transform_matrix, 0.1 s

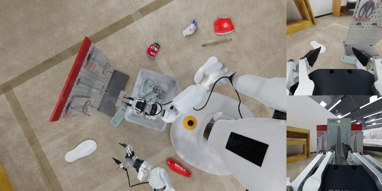R 558 11 457, 92 4 40, 4 -100 0, 19. L 505 324 309, 90 0 -43, 0 -100 0, 95. Camera 465 -18 1184, 1 -4 -100, -93 -37 0
right matrix: -0.399 0.040 0.916 0.558 -0.012 -0.999 0.039 0.011 0.917 0.005 0.399 0.457; gripper: 0.019
left matrix: 0.426 0.000 0.905 0.505 -0.003 -1.000 0.001 0.324 0.905 -0.004 -0.426 0.309; gripper: 0.095

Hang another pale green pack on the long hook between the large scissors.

right matrix: -0.407 0.039 0.912 0.575 -0.014 -0.999 0.036 0.010 0.913 0.002 0.408 0.463; gripper: 0.006
left matrix: 0.425 0.000 0.905 0.505 -0.003 -1.000 0.001 0.323 0.905 -0.003 -0.425 0.309
